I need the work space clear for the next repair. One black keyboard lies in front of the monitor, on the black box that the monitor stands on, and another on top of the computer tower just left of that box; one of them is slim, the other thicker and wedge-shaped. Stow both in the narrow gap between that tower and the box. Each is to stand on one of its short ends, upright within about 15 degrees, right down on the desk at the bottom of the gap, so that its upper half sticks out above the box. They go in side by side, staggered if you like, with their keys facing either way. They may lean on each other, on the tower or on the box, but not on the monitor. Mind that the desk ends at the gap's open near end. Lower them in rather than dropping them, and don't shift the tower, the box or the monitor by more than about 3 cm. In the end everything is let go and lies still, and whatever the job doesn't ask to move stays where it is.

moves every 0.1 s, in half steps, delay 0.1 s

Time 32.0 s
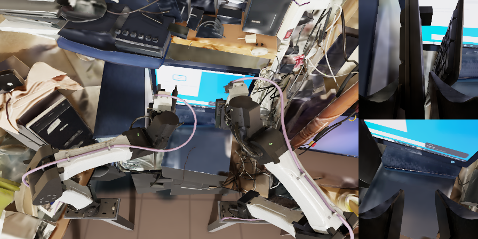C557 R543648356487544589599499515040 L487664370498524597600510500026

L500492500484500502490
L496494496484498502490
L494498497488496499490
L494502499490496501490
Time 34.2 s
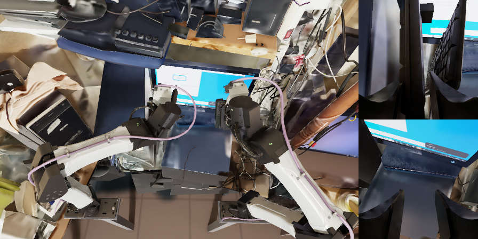C557 R543648356487544589599499515040 L487664372498535594600509499026

L497512528486502501490
L498512522488502501490
L500512520488504503490
L502512516488504503490
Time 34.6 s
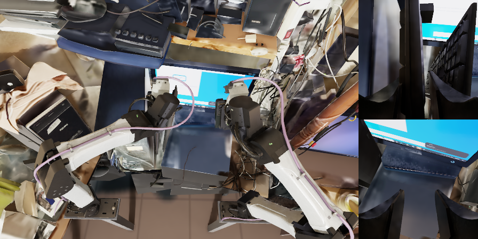C557 R543648356487544589599499515040 L485665377497539592600508500026

L502512516488504503490
L505512510490504503490
L505510508492504503490
L503512512490504503490
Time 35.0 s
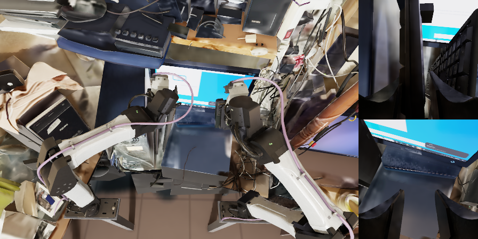C557 R543648356487544589599499515040 L485665379497542591600507499026

L503512512492504503490
L503512508492504503490
L504512504494504505490
L504512504494504505490
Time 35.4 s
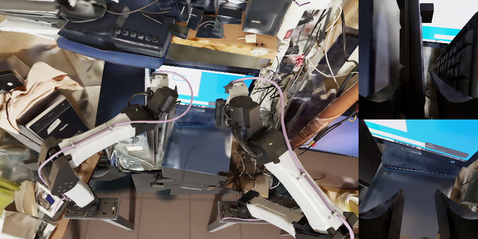C557 R543648356487544589599499515040 L485665380498543590600507499026

L504512504494504505490
L504512504494504505490
L504512504494504505490
L502512502494502503490
L502512500494502503490
L502512500494502503490
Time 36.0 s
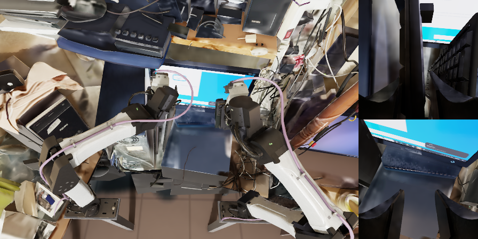C557 R543648356487544589599499515040 L485665381498543590600508499026

L502512500
L502512500
L504512500
L504512500
L504510500496502502516
L502508500496502502516
